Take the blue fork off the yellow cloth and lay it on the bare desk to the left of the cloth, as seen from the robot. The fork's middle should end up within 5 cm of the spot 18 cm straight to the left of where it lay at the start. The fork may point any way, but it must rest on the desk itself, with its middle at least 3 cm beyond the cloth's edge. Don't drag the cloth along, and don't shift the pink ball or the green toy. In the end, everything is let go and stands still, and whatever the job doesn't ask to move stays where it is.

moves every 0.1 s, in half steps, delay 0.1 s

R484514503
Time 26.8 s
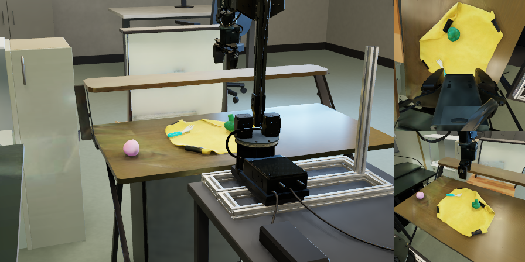C519 R521574601500599511449490585056

R464528505497496500500
R438552508496492498492
R414574508493486498492
R402590506487482498492
R396596505487482498495
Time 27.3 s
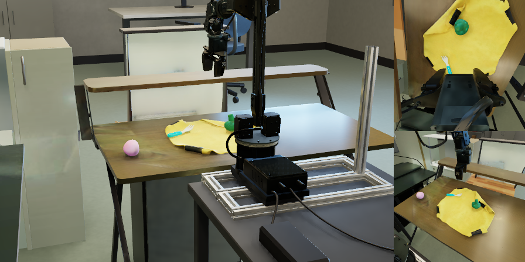C519 R509583604498599512448489584048

R399598506489482496494
R406596502489480496495
R422588502490480498494
R438582498490484498500
R455572497490486498500
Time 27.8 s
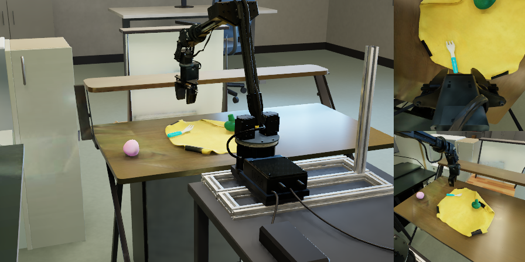C519 R492603606500600505439496579039

R469564495490488498500
R482548494494490500500
R488536495494492500500
R490522495496492501500
R492516494496494498500
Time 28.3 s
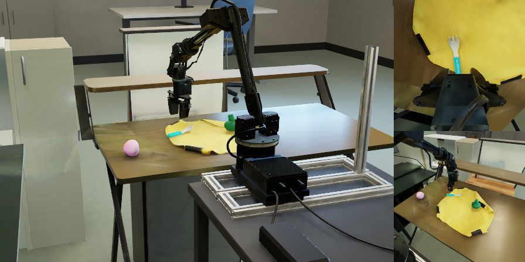C519 R489612606500600502436498577039

R492510494
R493510495
R493510495
R493510495
R493506495
R495504497
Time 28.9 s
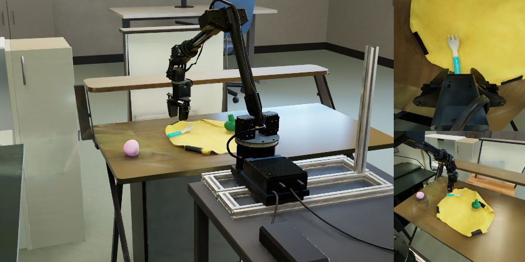C519 R489613606500600501435499576039

hold
hold
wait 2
R498518504
R495532507
R497534505
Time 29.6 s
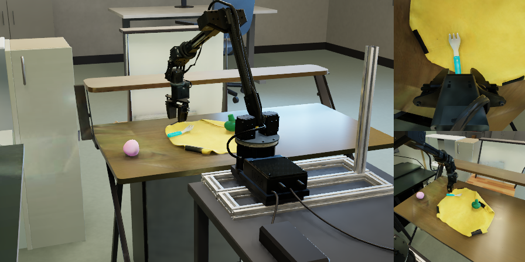C519 R488616606500600501435500576039

R497530503
R498524501
R498522501
R500520500501498502500
R502518499
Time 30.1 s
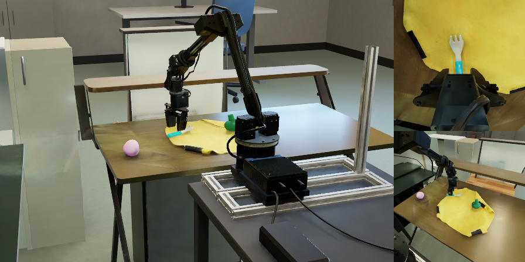C519 R487621607500600502434499575039

R502516499
R502516499
R502518499
R502512499
R502508496
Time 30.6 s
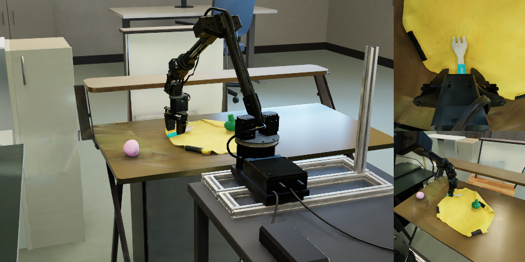C519 R487624608500600502433498575039

hold
hold
hold
R500504497
hold
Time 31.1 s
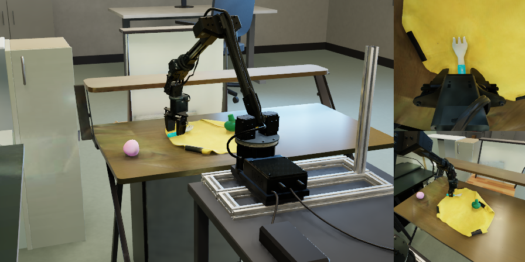C519 R487624608499600503433498575039

hold
hold
hold
hold
hold
hold
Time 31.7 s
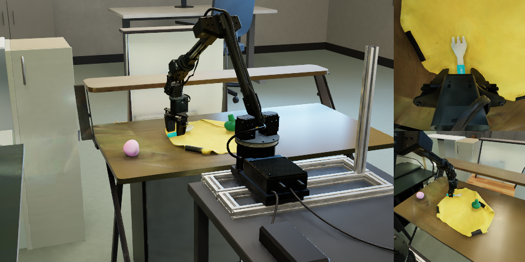C519 R487624608499600502434498575039

hold
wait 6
R500500500500500500461
R500500500500500500461
R500500500500500500475
R501500502500500500487
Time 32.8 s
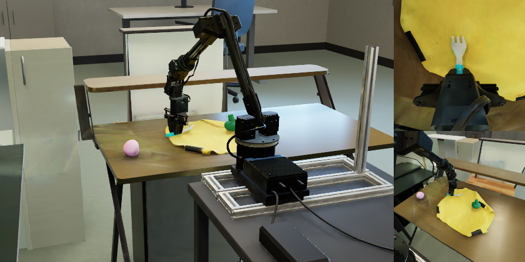C519 R487624608499600502434498575013

R500498500500500500487
R500500500500500500487
R498474501
R495450497
R488442495
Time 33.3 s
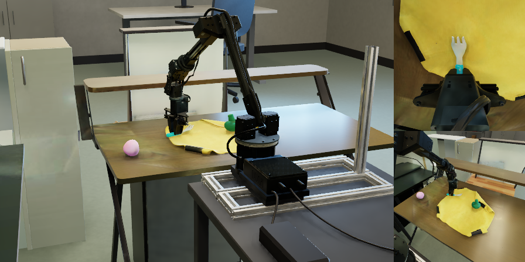C519 R488623606501600500433501575013

R477438498
R483458499
R490476504
R497486503
R497488503
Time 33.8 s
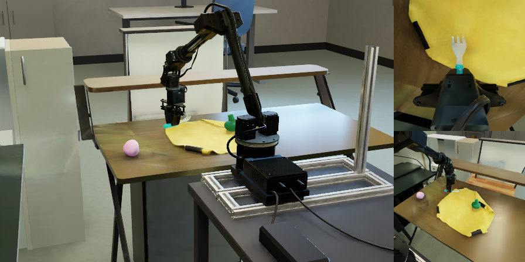C519 R485617605500600500432500573013

R497486503
R497486503
R498490504
R500494503
R500496500
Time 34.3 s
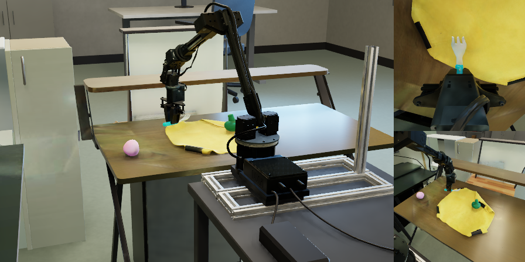C519 R485615606500600501433499574013

hold
hold
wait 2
R481496493500498500490
R461494486499494498490
R425492472500486500490
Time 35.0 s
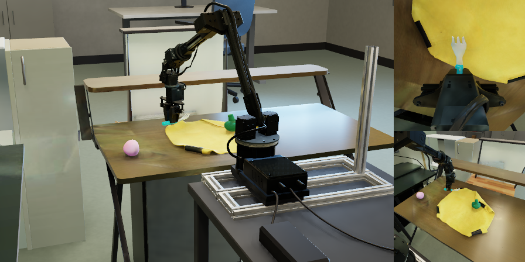C519 R482614605500600501433499574013

R402494460500478500490
R389504451500470500490
R386514448499468498490
R396524450497464497490
R405534455497462497490
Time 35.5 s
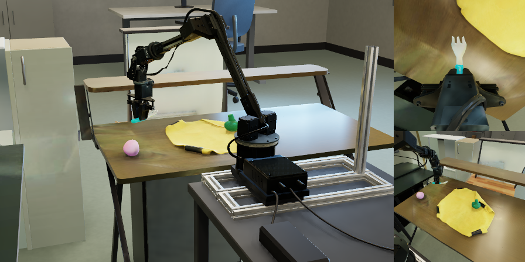C519 R461611598498600502421497561013

R429548464497464497490
R445558471497464497490
R470560481497470497490
R488558489499476498490
R495546497500484500490
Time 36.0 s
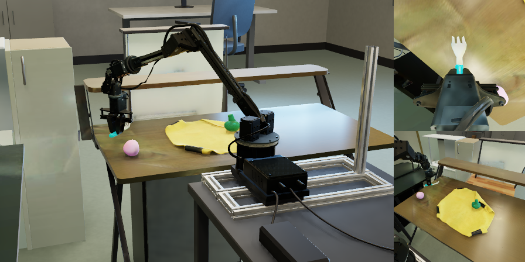C519 R447621592499600501407499537013

R499536498499488498490
R502524499499492498490
R500516500
R498512501
R498510501
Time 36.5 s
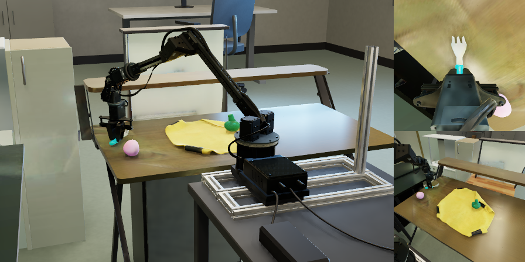C519 R447624591500600500406500533013

R498510501
R498508501
R500506500
R500504500
R500504500
hold
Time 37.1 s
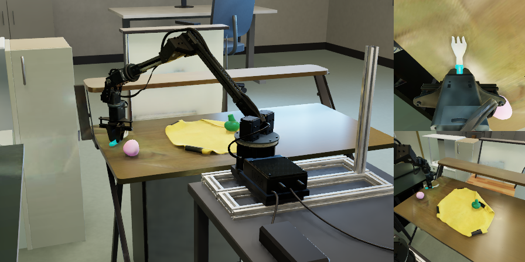C519 R447625592500600501405500532013

R500502500500500500519
R502504499500500500519
R500502500500500500516
hold
hold
hold
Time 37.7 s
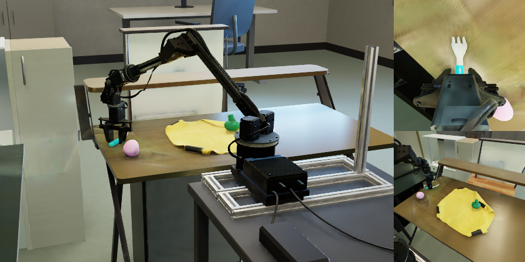C519 R447625592500600501405499532031

hold
R502474499
R500444500
R500424500
R495406504
R495418504
R495434504
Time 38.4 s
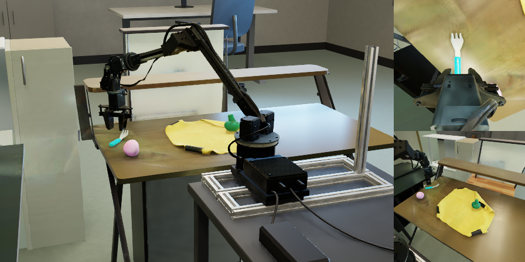C519 R447614591501600499405501532031

R497460503
R498480501
R500488500
R500488500
R500488500
R500490500
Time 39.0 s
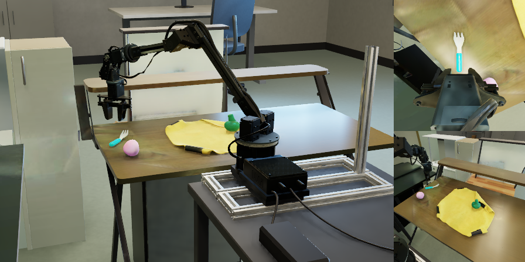C519 R447609591500600500405500532031

R500492500
R500494500
hold
hold
hold
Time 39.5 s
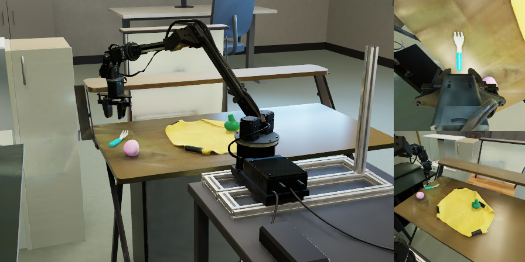C519 R447607591500600500405500532031

hold
hold
hold
hold
hold
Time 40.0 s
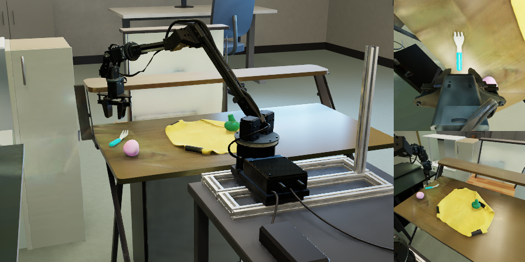C519 R447607591500600500405500532031

hold
hold
hold
hold
hold
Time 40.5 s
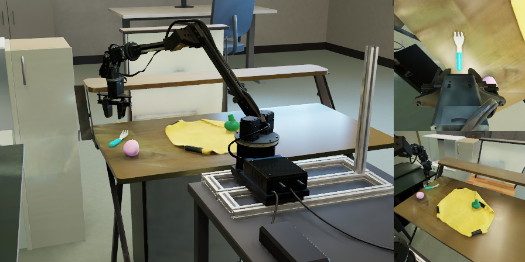C519 R447607591500600500405500532031

done
